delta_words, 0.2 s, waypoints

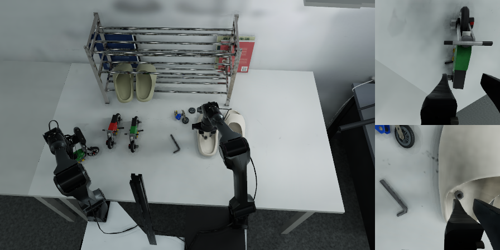R 74 1289 711, 0 100 0, 100 0 -1, 27. L -540 1240 588, -9 99 13, 52 16 -84, 60. Camera 1351, -1 86 51, 100 1 0

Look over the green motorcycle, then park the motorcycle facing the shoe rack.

R tipaway 0 close 1 L right 1 down 7 away 2 tipright 8 open 1
